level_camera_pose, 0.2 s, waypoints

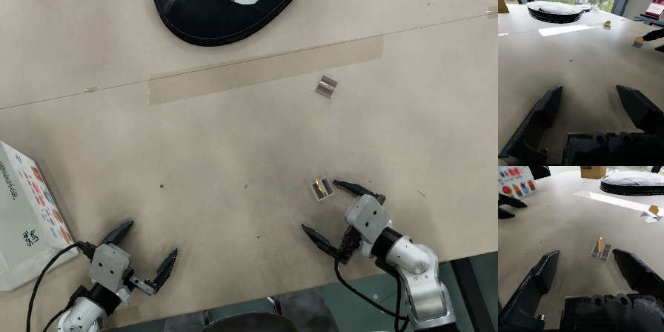R 116 981 132, -75 38 53, 60 7 80, 82. L -154 993 82, 52 36 77, 85 -14 -51, 82. Camera 1008, 0 98 20, 100 0 0
R529745283425538553560507580082 L461748270552536577585486449082

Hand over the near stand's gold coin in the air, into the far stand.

R531742285445543571580503560051
